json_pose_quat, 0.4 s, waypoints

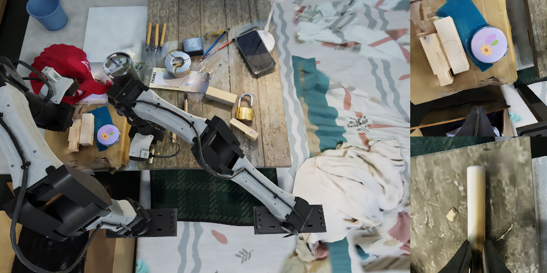R 242 194 23, -24 1 -97, 17 99 -3, 11. L 249 376 205, 15 -6 -99, -26 -96 1, 0. Camera -14 23 824, 33 0 -95, -2 -100 -1
{"right": {"position": [0.242, 0.194, 0.023], "rotation": [0.123, -0.084, -0.989, 0.003], "gripper": 0.011}, "left": {"position": [0.249, 0.376, 0.205], "rotation": [0.017, 0.988, -0.132, 0.078], "gripper": 0.000}}

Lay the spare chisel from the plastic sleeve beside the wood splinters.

{"right": {"position": [0.237, 0.195, 0.020], "rotation": [0.129, -0.082, -0.988, 0.001], "gripper": 0.007}, "left": {"rotation": [0.015, 0.988, -0.133, 0.080]}}
